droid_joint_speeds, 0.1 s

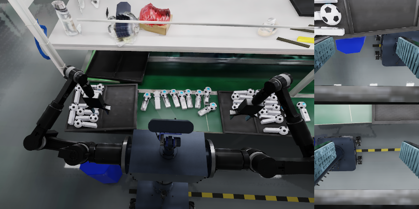R joints 30 2 -114 105 115 32, 288 -433 345, 3 2 -100, -4 -100 -2, 84. L joints -24 8 -110 78 -112 151, 315 429 304, -2 0 -100, -4 -100 0, 84. Camera -199 33 1321, 50 3 -86, 5 -100 -1

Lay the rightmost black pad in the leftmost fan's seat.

[0.00, 0.00, 0.00, 0.00, 0.00, 0.00, 0.00, 0.09, 0.28, 0.12, 0.10, 0.13, -0.08, 0.01]
